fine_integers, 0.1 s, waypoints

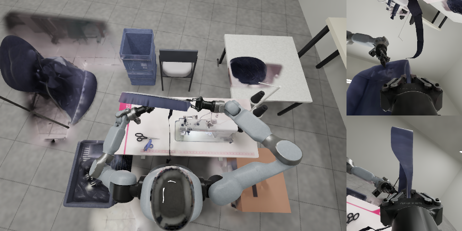R 477 -52 462, 16 99 -4, 86 -12 50, 11. L 515 81 374, 33 -89 30, 87 17 -46, 12. Camera 51 9 1337, 35 -1 -94, 3 -100 2
47653,-5194,46173,-10910,-15734,-16681,1095,51495,8073,37381,4928,13294,-14584,1246

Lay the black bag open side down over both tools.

46026,-5276,47260,-9843,-16961,-17838,0,51718,7829,38878,5804,11783,-14035,0
